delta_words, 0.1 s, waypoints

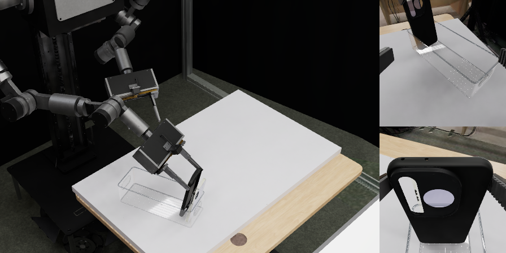R 8 1137 1187, 72 60 -35, -45 1 -90, 78. L -147 1097 1401, 32 43 -85, -94 1 -35, 92. Base. Camera 1300, 0 62 78, 100 0 0

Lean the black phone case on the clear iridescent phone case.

R right 1 up 2 near 1 tipaway 0 close 41 L right 0 tipaway 1 open 1 B500500499
